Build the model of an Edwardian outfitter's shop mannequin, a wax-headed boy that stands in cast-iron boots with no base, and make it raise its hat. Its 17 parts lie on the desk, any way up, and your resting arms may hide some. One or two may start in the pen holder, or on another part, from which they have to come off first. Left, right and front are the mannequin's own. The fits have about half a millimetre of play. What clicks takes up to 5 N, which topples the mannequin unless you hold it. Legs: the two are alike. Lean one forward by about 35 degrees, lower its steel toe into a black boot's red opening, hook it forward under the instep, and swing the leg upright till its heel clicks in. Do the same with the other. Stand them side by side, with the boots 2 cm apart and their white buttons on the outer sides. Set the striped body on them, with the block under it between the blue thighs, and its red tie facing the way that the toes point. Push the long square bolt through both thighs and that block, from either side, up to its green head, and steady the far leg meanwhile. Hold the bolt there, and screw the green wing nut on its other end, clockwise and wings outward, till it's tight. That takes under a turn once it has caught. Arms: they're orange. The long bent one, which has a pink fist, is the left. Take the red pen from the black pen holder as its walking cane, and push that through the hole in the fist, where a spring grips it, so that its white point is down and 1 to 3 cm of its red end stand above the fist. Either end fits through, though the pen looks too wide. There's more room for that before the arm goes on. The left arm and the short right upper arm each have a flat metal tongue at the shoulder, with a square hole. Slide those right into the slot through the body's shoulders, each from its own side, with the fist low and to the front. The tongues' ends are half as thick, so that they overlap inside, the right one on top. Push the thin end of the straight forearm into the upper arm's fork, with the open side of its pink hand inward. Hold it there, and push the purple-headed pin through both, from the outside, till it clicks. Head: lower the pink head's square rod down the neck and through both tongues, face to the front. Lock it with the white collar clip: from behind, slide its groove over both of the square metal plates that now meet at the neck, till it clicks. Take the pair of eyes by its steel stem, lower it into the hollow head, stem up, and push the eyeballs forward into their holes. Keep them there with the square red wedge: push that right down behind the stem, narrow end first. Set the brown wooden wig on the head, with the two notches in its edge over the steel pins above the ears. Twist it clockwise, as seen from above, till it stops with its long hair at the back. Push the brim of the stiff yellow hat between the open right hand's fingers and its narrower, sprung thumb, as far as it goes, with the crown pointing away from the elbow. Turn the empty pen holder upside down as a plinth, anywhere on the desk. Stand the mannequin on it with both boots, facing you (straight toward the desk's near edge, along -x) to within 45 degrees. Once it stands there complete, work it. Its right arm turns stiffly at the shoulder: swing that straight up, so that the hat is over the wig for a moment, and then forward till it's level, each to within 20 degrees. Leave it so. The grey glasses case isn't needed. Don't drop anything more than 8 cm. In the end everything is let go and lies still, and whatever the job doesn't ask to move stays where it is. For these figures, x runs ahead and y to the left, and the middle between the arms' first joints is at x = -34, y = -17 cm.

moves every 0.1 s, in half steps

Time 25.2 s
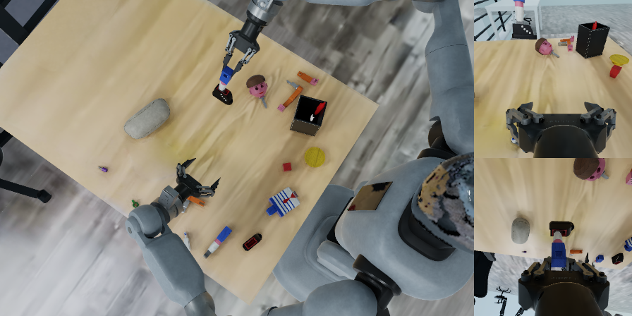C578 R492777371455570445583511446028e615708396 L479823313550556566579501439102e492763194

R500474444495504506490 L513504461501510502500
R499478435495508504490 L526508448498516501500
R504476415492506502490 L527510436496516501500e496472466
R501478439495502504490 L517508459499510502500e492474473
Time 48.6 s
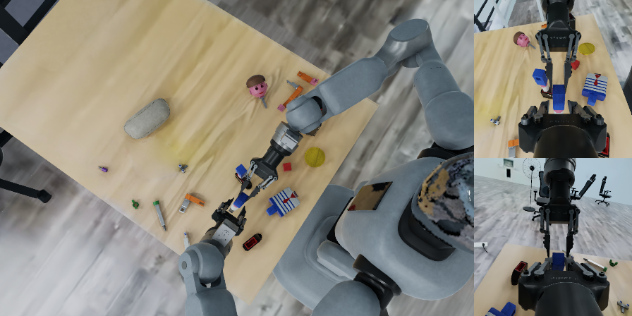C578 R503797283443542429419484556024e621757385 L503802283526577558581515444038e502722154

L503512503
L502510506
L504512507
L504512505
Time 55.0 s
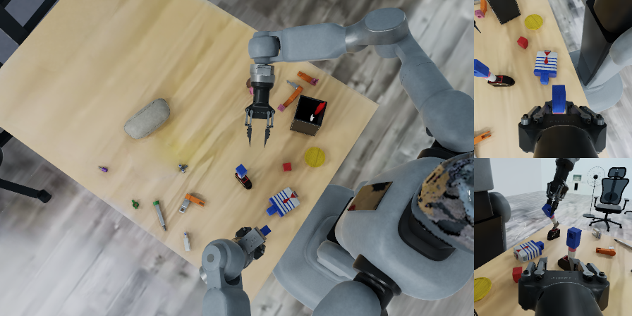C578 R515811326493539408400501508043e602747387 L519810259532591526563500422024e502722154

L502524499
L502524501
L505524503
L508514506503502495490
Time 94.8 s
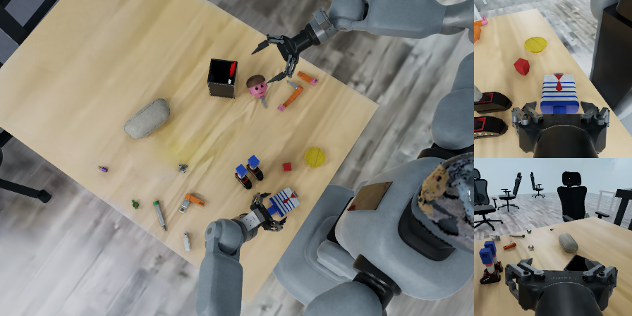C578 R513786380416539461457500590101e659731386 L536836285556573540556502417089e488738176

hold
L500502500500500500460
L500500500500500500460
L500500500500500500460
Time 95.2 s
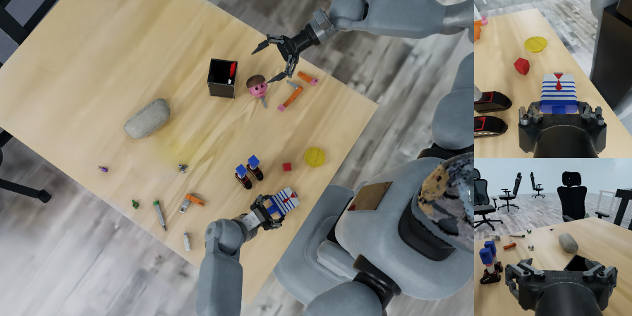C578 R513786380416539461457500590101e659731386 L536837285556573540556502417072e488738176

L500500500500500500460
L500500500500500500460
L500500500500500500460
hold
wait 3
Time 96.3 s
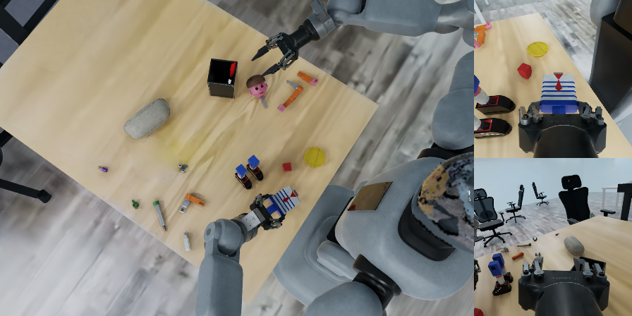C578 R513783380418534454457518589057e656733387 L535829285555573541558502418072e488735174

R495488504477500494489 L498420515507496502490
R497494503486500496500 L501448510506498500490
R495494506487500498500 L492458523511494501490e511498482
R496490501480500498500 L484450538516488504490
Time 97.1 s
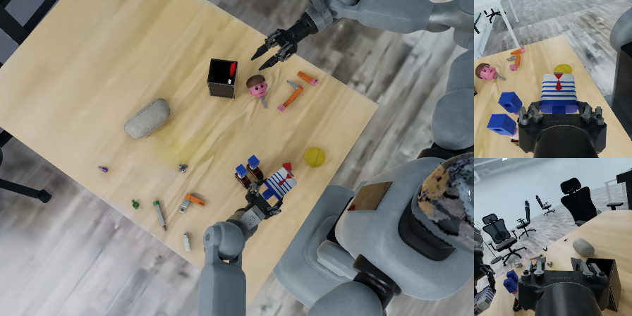C578 R512778381420526446459542581050e652736388 L530810297546566559568517428072e492731167

R494488502478500496500 L481442548520484502490
R496494501484500496500 L489458533513490502490
R497494503484500496500 L489458533513490500490
R496490501480500496500 L484448543516486499490
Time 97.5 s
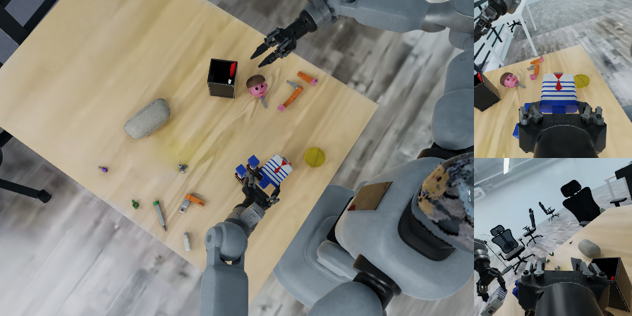C578 R512776382420520443460553575050e650738388 L526801305539559570574525438072e493730165

R494490502478500496500 L481442548519484501490
R494492502484500496500 L488460531513490500490
R494494502484500496500 L489460533511490501490e506512498
R496488501480500496500 L480452544515484500490e504518501
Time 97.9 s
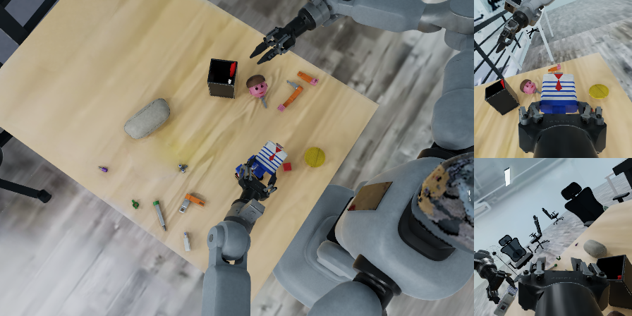C578 R511774382421515441462564567050e648740389 L522792313531552579580531448072e493731165

R496490501478500496500 L481444554518482499490
R496494501484500496500 L491464534512490498490
R490498495486500496500 L491466538512490498490
R482496489486500496500 L480462552516484499490
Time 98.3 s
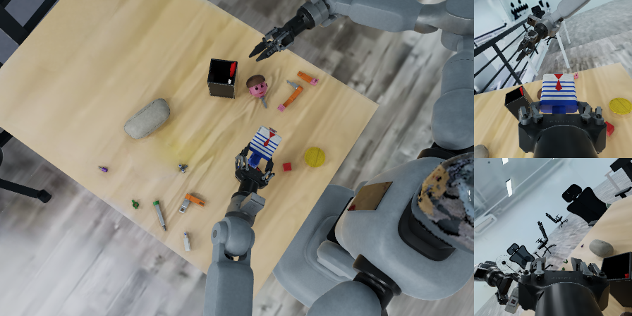C578 R510772382421510440464572559050e646741389 L518785322522544587585535461072e492734167

R476496484484500496500 L478456559518482499490
R484496488489500499500 L488470537510488499490
R494500493 L485474540510488497490
L477472555513482496490
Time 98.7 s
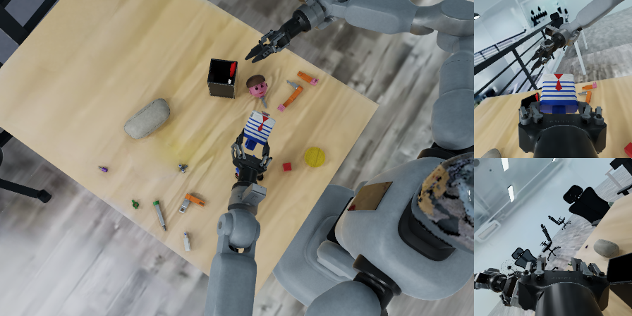C578 R507771380421507439464575555050e644742389 L513779332513535593589537474072e491739172

Re495486506 L471472563516480497490
Re494484508 L482484539510488499490e499538525
R502506499 L479490542510488497490e501546531
L469490557511482497490
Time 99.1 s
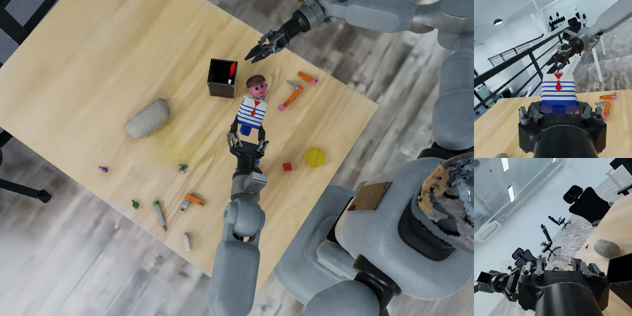C578 R507771380421507439464576555050e644741390 L509776342502528596592537487072e490747179

L466490569513478496490
L479494542510486497490
L479498542509486495490
Re495486506 L469498555511480495490
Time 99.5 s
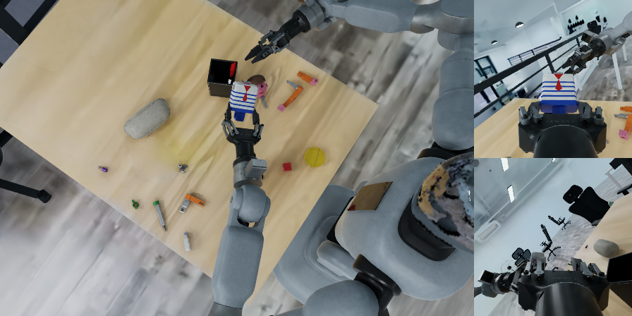C578 R507771380421507439464576555050e644740390 L504775353491520597594534502072e490756189

Re495484506 L473500562511480495490
L477502540508486498490e516544539
L479500534506488498490e516538533
L478498532505488496490
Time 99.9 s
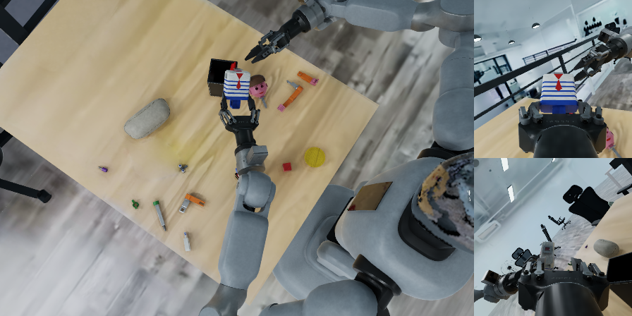C578 R507772380421507439464576555050e644739390 L500776361481516597594532513072e492765198

L482496530505490496490
L482498524505490496490
L487498521503492497490
Re495488506 L491498517504494499490
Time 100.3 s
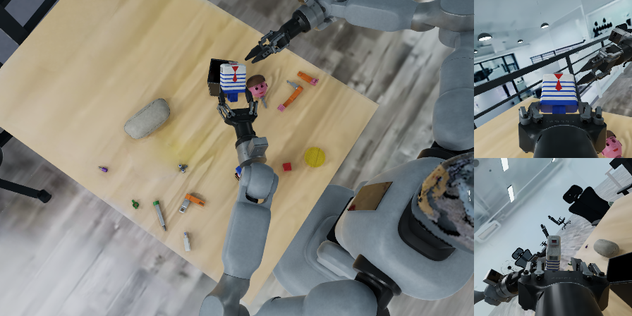C578 R507771380421507439464576555050e643738390 L497777366475514596594529520072e494769204

Re495486506 L489496514504496499490
L491496513504496499490
L491494513504496499490
L493494512504496499490
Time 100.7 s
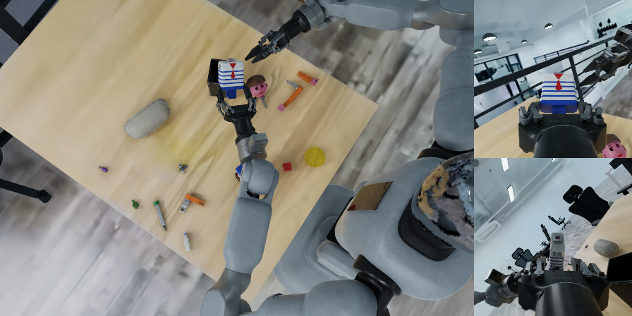C578 R507772380421507439464576555050e643737391 L496777369473513595593528523072e495771207

L492494509
L495492506
L497492503e507508502
L499492502e507508502
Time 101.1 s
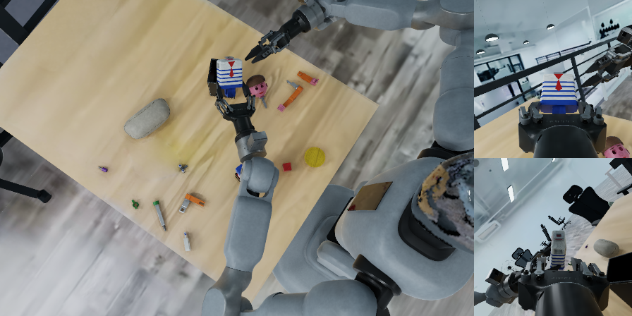C578 R507772380421507439464576555050e643737391 L495777370472512595593528524072e496772208

L500494500
L498494501
L498494501
L498494501
L498494501
L498494501
hold
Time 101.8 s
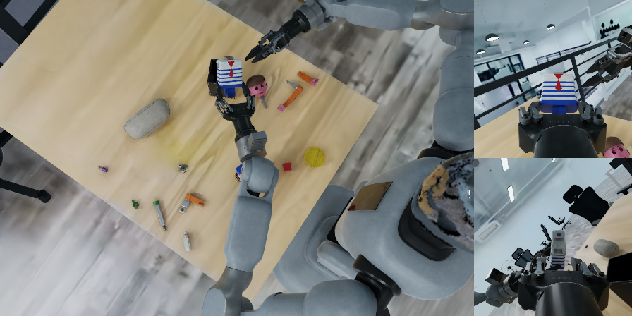C578 R507772380421507439464576555050e643737391 L495776370472512595593528524072e496772208

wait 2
R481500487
R463502474
R455502461500500500500
R457500463499502502500
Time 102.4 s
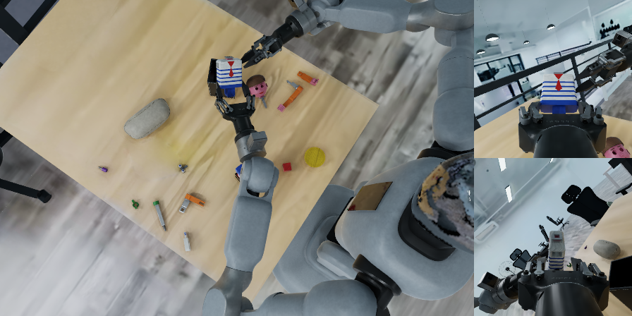C578 R501773377420507440466576555050e640738391 L495776370472512595593528524072e496772208

R474498475
R479500477
R477500480
R477498478
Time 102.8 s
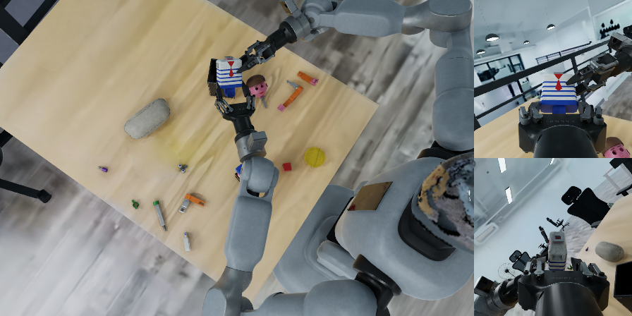C578 R496773373420507441465576555050e638740391 L495776370472512595593528524072e496772208

R482498482
R486498488
R486496489
R486496488
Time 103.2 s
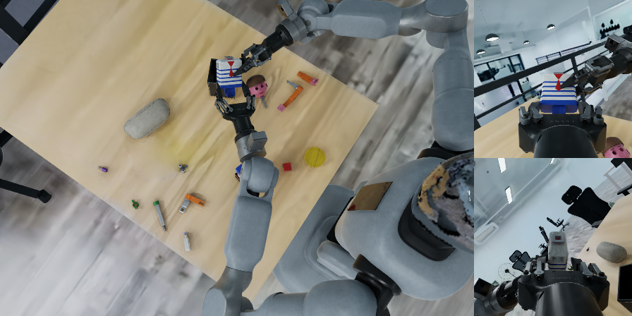C578 R494773371420507441465576555050e636741391 L495776370472512595593528524072e496772208

R486496488
R488496487
R488496489e490492503
R493496492e493492504
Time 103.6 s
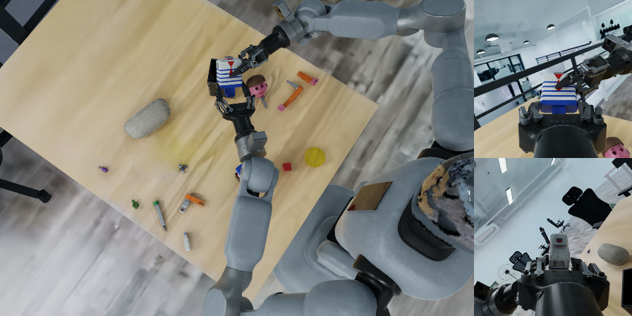C578 R492772370420506441465576555050e635741391 L495776370472512595593528524072e496772208

R498502494
R499502496
R499500496
R499500496
R499500496
R499500496
R499500496
R499500496
R499500496
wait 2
R499500498500500500460
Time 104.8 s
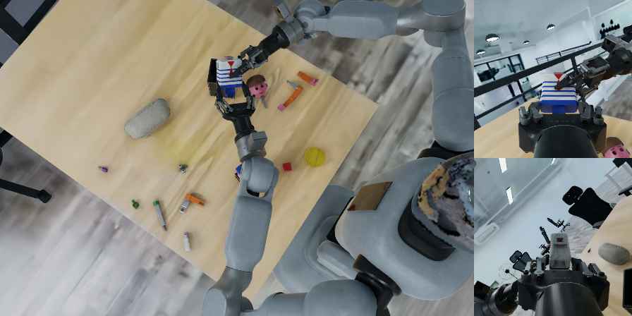C578 R492773369420506441465576555044e634740392 L495776370472512595593528524072e496772208

R500500500500500500460
R500500500500500500461
R500500500500500500467
R500500500500500500467
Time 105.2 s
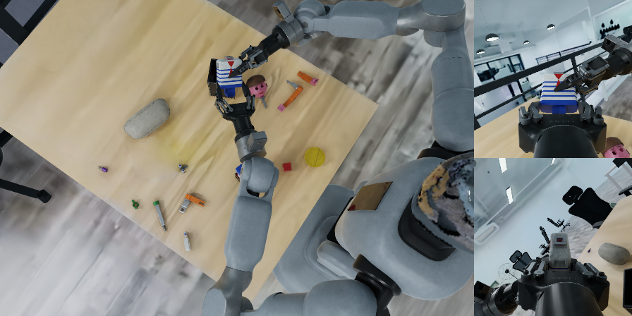C578 R492773369420506441465576555034e634740392 L495776370472512595593528524072e496772208

R500500500500500500467
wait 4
L500500500500498500521
L500500500500498500521
L502500499500500500518
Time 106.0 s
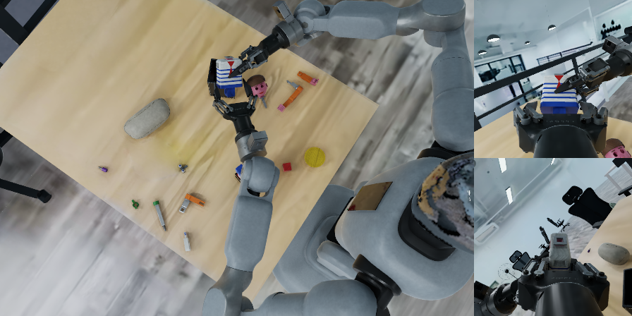C578 R492773369420506441465576555034e634740392 L495775370471511595593528525088e496772208

L502506499499500498506
L500506500
L500506500
L500506500
L506504484
L509502468
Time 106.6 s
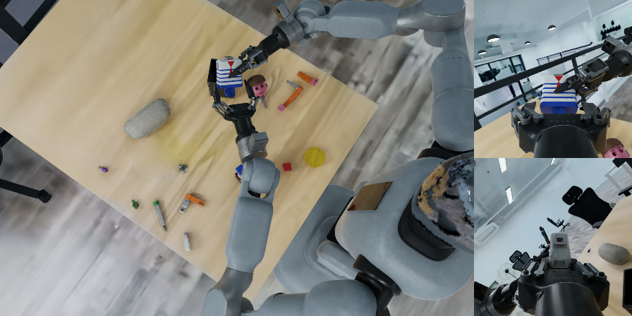C578 R492773369420506441465576555034e634740392 L495775368471511595593528525091e496772206

L515502445
L520500434
L525498430
L523504432496502495500
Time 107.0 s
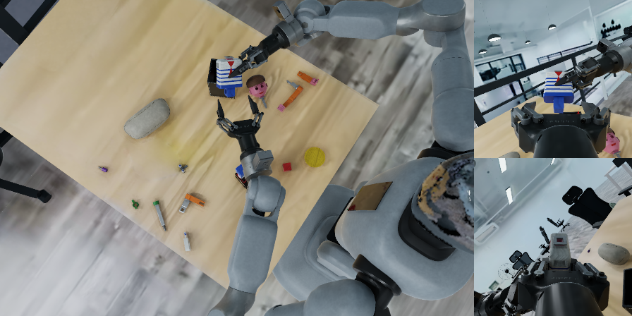C578 R492773369420506441465576555034e634740392 L498775355471512595593527525091e497769194

L521514431495502491500
L518520430495502491500e522486429
L515514458496500493500e520496456
R506504477511496501490e503486503 L513516459496500493500
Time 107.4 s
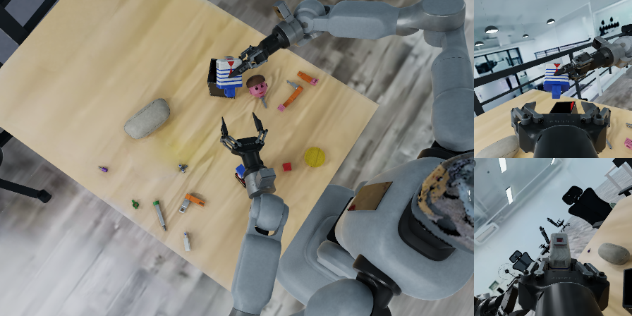C578 R492773368420507440465575556034e634740392 L501778344473516595594523523091e500766182

R510508455520492502490e509482503 L514522443496500493500
R512504444524492503490 L517532430493500492500
R509498466514496504490 L515518458496502493500
R510496464514494504490 L511520459496502495500
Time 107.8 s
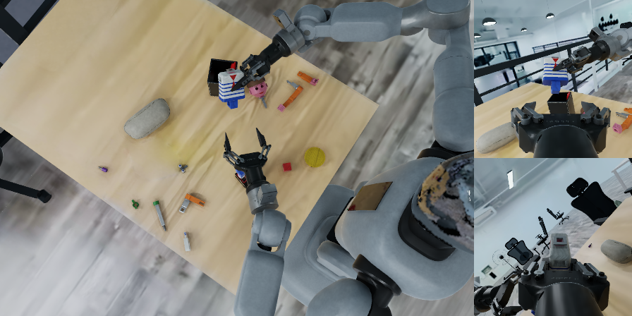C578 R494774360423513438460566564034e636737392 L504782333474520594595520522091e502760172

R512506457520494504490 L511528447496500493500
R512502444523492506490 L516540435493500490500e522460441
R508500464513496502490 L515526460496500493500e516478464
R509498466513496502490 L509528462496500495500
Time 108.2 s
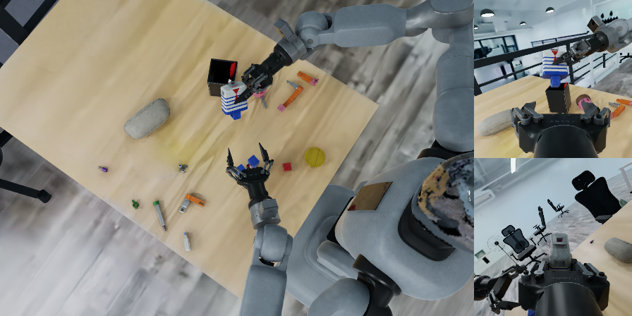C578 R496776351425520437456557570034e638736392 L506787323475524594596516522091e505753163

R513504459520494504490 L512536450496500493500
R514502443523490506490 L514552437493502490500
R508498464514494504490e508504498 L511532461496502493500
R509498466514496504490e510506497 L507536462496500493500
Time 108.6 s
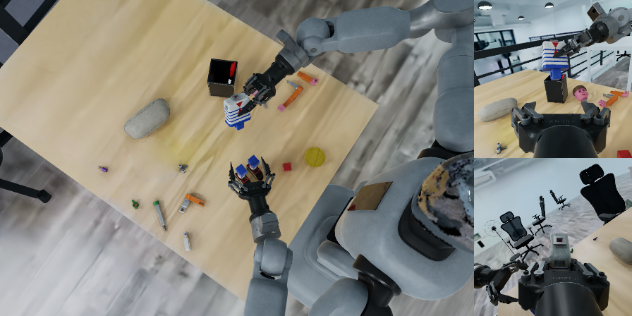C578 R498777343427526437451546575034e639735392 L507793314477527594597512520091e506745157

R509504460520496504490 L513546452495500491500
R514500442520492504490 L514560442491500492500
R507496462511494503490 L506540463494500495500
R509500466514494504490 L506540463494500493500
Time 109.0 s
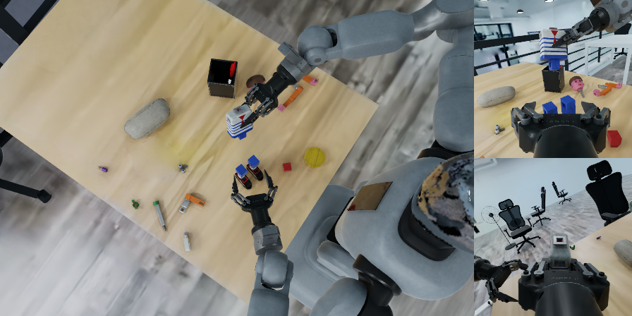C578 R500778335429532437447535577034e640735392 L510800306479530593598508520091e507739154

R511506459522494504490 L508550452495500491500
R516502441522492504490 L509564441493500490500
R509498462512494505490 L506544463494500495500
R510500464514494504490 L506542463494500495500
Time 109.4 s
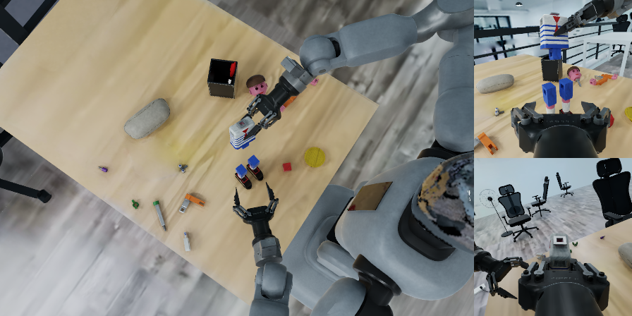C578 R502779326431539439443523579034e640734392 L511808298481533592598504519091e508734151

R510506457520494504490 L508548452493500492500
R514502442520492504490 L509562441491500492500
R509500460513494502490 L506542463494498495500e510492491
R507500462514494504490e493512498 L501524481
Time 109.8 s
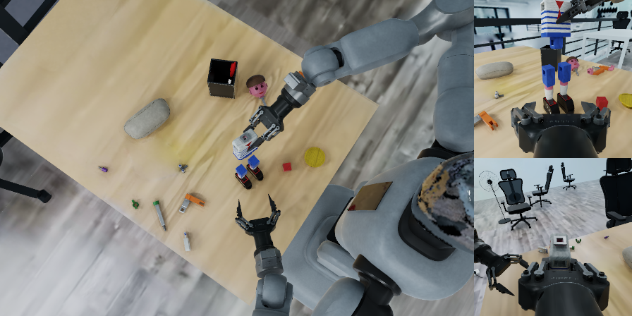C578 R504781318433545442440512579034e639734393 L513815290482537591598501519091e509732150

R506504465516494506490e491512498 L496506495
R510500455514494504490 L499506496
R507502467513496502490 L501508496
R506500471509496503490 L501508496
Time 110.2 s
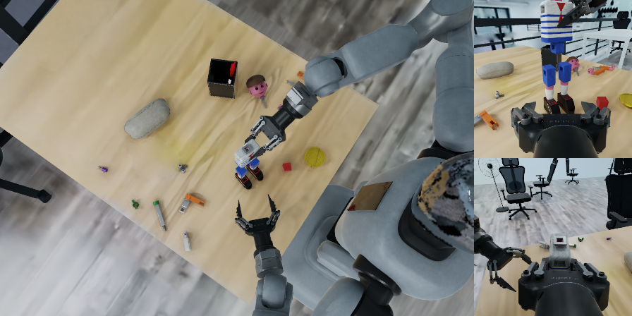C578 R505782312433549444437503577034e637736392 L513815290482537591598501519091e509732150

R503506482505498503490 L499506498
R502510491 L499504498
R501514496 L499504498
R499512498502500499490 L499504498
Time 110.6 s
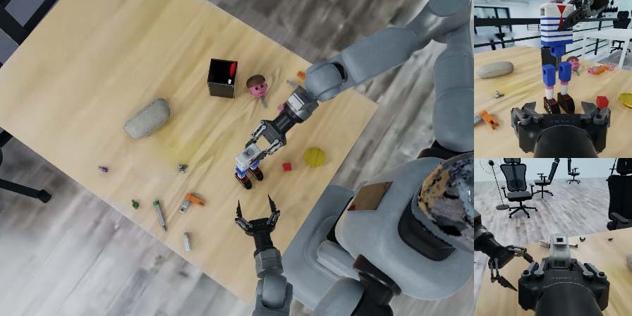C578 R506784310434550444436501577034e636736392 L513816290482537591598501519091e509732150

R499512498 L499504498
R498512499 L499504498
R498510501 L499504498
R498504501
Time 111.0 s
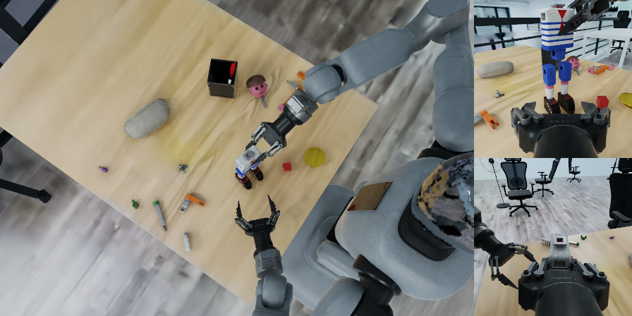C578 R506786309434551444436501577034e635737392 L513816290482537591598501519091e509732150

Re497490503
Re497490503
R497500503
R497500505
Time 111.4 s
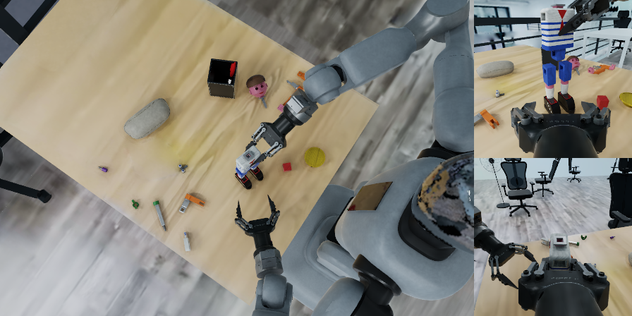C578 R506786309434551444436501577034e635736393 L513816290482537591598501519091e509732150

R497498503
R497498503
R497498503
R499500502
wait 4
R499504502
R499510502
R501510502
R500512500
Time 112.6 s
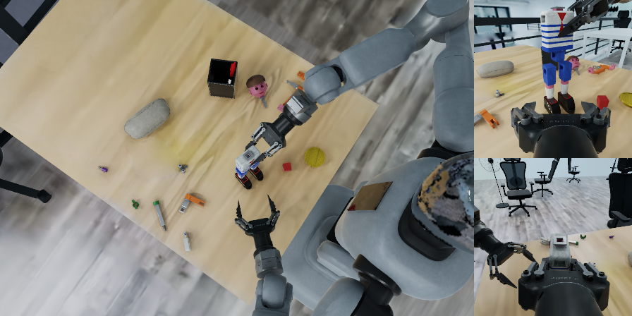C578 R506787310434550445436501577034e635736393 L513816290482537591598501519091e509732150

R500512500
R500512500
R500506500
hold
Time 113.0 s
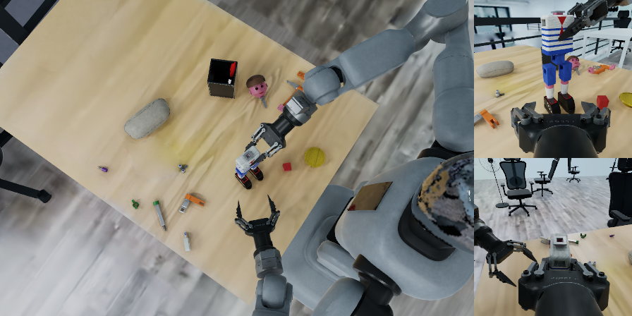C578 R506789310434551445436501577034e635737393 L513816290482537591598501519091e509732150

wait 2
R499506498
R499510498
R500510500
R500508500
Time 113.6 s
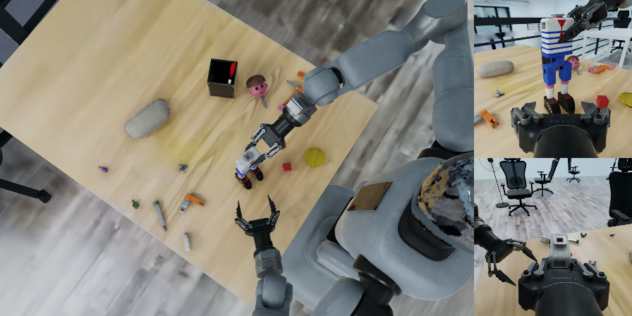C578 R506790310434550445436501577034e635737392 L513816290482537591598501519091e509732150

R500510500
R500510500
R500506500
hold
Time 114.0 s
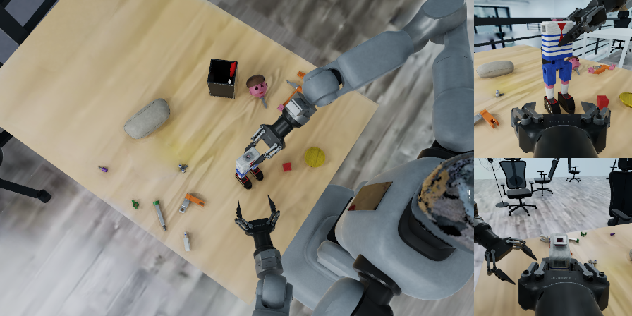C578 R506792310434551445436501577034e634738392 L513816290482537591598501519091e509732150

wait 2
R500506500
R500512500
R500516500
R500516500
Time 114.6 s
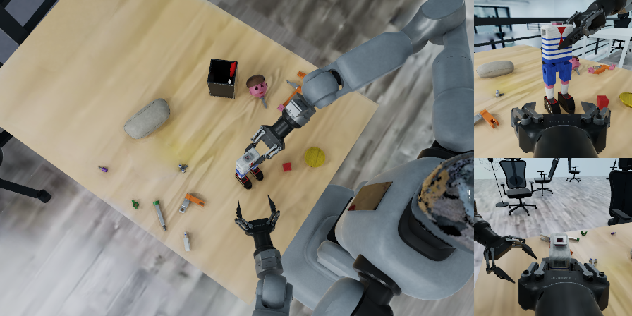C578 R506794309434550445436500577034e634738392 L513816290482537591598501519091e509732150

R501512502
R501512502
R500512500
R500512500
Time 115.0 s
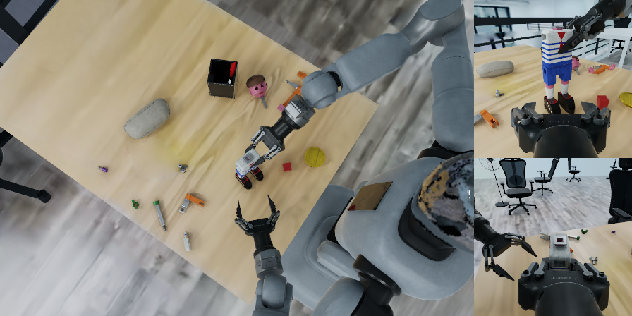C578 R506796309434550445436500577034e634739392 L513816290482537591598501519091e509732150

R500506500
hold
hold
hold
R500502500502500499521 L500500500500500500460
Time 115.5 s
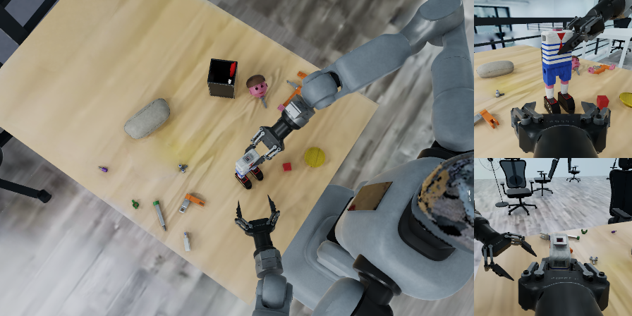C578 R505796310434550445436500577034e634739392 L513816290482537591598501519086e509732150

R500502500502500499521 L500500500500500500460
R500502500502500499518 L500500500500500500460
R502500499500500500506 L500500500500500500463
L500500500500500500474
